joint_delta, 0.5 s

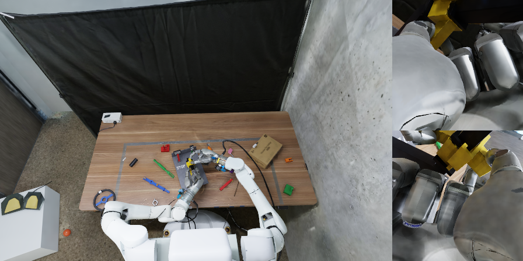R joints -43 -32 -20 -106 19 -25 35, 507 25 201, -34 91 -24, -86 -20 46, 21, tips -39 -150 230, -39 -181 233, -13 -144 130, 6 -146 130, 25 -150 123. L joints 6 45 112 -114 157 7 -56, 495 29 134, 94 26 23, 26 -97 2, 11, tips -32 152 232, -33 171 232, -12 143 138, 9 144 134, 28 149 125. Camera -86 2 1391, 56 -1 -83, -4 -100 -2

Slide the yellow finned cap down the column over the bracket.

R501500500501501501500479t500501500i500500500 L501501502493501495499525t495489504i497511503
